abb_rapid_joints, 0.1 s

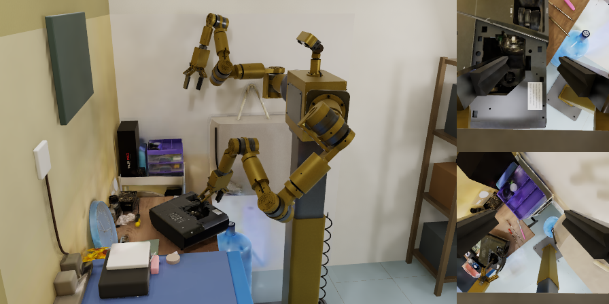R joints 1 96 128 -97 -77 136 -20, 478 -429 520, 29 2 -96, -65 -72 -21, 91. L joints 47 74 -40 -105 -39 89 -18, 422 131 129, 23 -45 -86, -84 -54 6, 74. Camera 510 1777 972, -10 -93 -34, -99 10 0
T_ROB_R: MoveAbsJ [1.2,95.7,127.7,-97.1,-76.5,136.1,-20.0], vmax, fine, tool0;
T_ROB_R: g_MoveTo 91.0;
T_ROB_L: MoveAbsJ [47.4,74.3,-40.5,-105.1,-39.4,89.2,-18.1], vmax, fine, tool0;
T_ROB_L: g_MoveTo 74.1;

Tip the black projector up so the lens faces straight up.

T_ROB_L: MoveAbsJ [48.4,74.7,-39.7,-103.3,-38.2,87.1,-17.2], vmax, fine, tool0;
T_ROB_L: g_MoveTo 75.0;
